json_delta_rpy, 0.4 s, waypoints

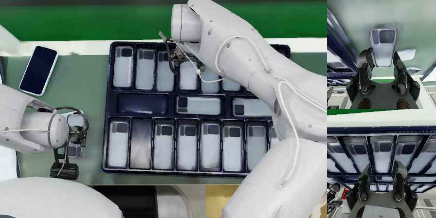R 453 -250 71, 0 0 -100, -3 -100 0, 62. L 244 94 33, 5 2 -100, 5 100 2, 52. Camera 151 -196 900, 19 3 -98, 0 -100 -3

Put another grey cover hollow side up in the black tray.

{"right": {"position": {"x": -16.0, "y": -4.3, "z": 40.6}, "rotation": {"roll": 3.7, "pitch": -4.9, "yaw": 10.1}, "grip": 0.56}, "left": {"position": {"x": 17.4, "y": -35.3, "z": 45.2}, "rotation": {"roll": -0.4, "pitch": 0.2, "yaw": -8.1}, "grip": 0.35}}
